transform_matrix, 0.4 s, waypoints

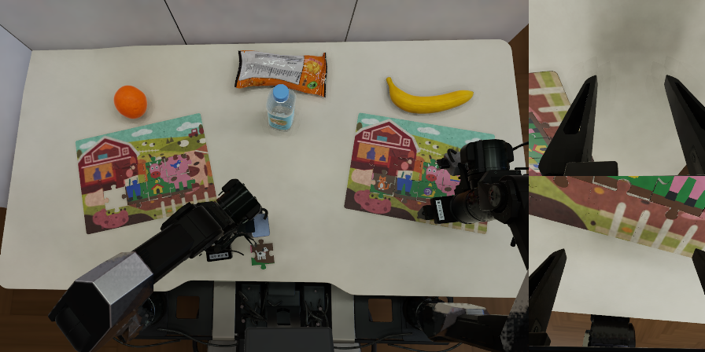R 222 -331 68, 0 1 -100, 11 -99 -1, 97. L 177 131 43, 1 0 -100, -99 -14 -1, 53. Camera 147 -2 849, 19 5 -98, 1 -100 -5
right matrix: 0.994 0.113 0.003 0.222 0.113 -0.994 0.009 -0.331 0.004 -0.009 -1.000 0.068; gripper: 0.097
left matrix: 0.137 -0.991 0.006 0.177 -0.991 -0.137 0.004 0.131 -0.004 -0.006 -1.000 0.043; gripper: 0.053

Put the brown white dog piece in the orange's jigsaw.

right matrix: 0.994 0.113 0.003 0.222 0.113 -0.994 0.010 -0.331 0.004 -0.009 -1.000 0.068; gripper: 0.098
left matrix: 0.111 -0.994 -0.002 0.139 -0.994 -0.111 0.006 0.039 -0.006 0.002 -1.000 0.036; gripper: 0.052
